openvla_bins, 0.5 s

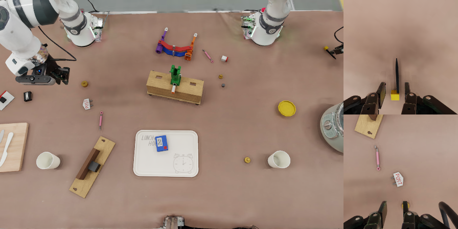R -457 -139 893, 2 33 94, -100 1 2, 26. L 896 -352 1179, -15 6 99, -82 55 -16, 30. Camera 1050, -2 -33 -94

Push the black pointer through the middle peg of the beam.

128 128 128 128 128 128 79 127 128 135 128 128 128 92
